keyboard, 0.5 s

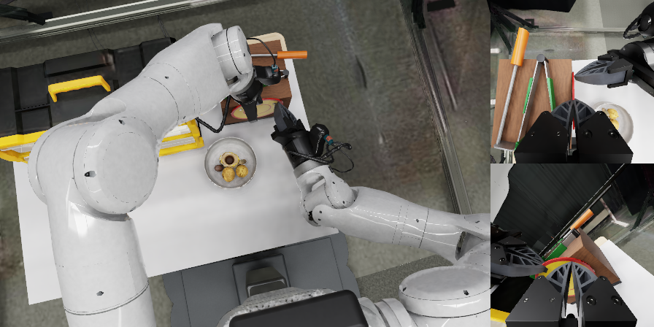R 78 895 308, -37 19 91, 69 72 13, 0. L 28 861 321, 28 96 6, 19 0 -98, 3. Camera 1025, 0 98 20, 100 0 0

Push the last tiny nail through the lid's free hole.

R> a3 w11 L> w1 q1 z15
